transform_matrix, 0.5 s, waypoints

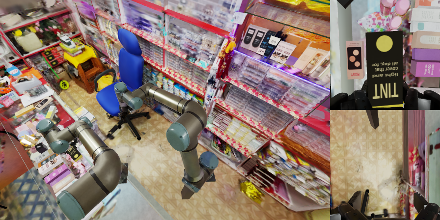R 348 219 198, -3 -4 -100, -69 72 0, 87. L 122 595 163, 0 0 -100, -71 71 0, 53. Camera -343 13 1201, 60 -5 -80, -4 -100 3
right matrix: -0.720 -0.694 -0.032 0.348 -0.693 0.720 -0.035 0.219 0.048 -0.003 -0.999 0.198; gripper: 0.087
left matrix: -0.708 -0.706 -0.003 0.122 -0.706 0.708 -0.002 0.595 0.003 0.001 -1.000 0.163; gripper: 0.053

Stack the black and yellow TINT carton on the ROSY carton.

right matrix: -0.720 -0.694 -0.031 0.347 -0.693 0.720 -0.036 0.219 0.048 -0.004 -0.999 0.198; gripper: 0.088
left matrix: -0.716 -0.698 0.002 0.177 -0.698 0.716 -0.005 0.537 0.002 -0.005 -1.000 0.097
